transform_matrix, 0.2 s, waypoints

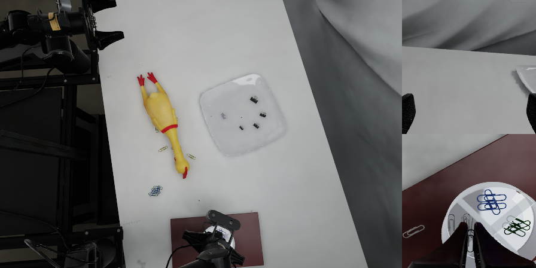R 315 -329 48, 1 0 -100, 81 -58 1, 6. L 182 309 196, 98 5 -18, 6 -100 5, 100. Camera 319 -160 757, 4 19 -98, 98 -21 0
right matrix: 0.582 0.813 0.009 0.315 0.813 -0.582 -0.001 -0.329 0.004 0.007 -1.000 0.048; gripper: 0.006
left matrix: 0.179 0.059 0.982 0.182 0.056 -0.997 0.050 0.309 0.982 0.046 -0.182 0.196; gripper: 0.100

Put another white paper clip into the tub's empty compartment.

right gripper: 0.021
left matrix: 0.179 0.059 0.982 0.182 0.056 -0.997 0.049 0.309 0.982 0.047 -0.182 0.196
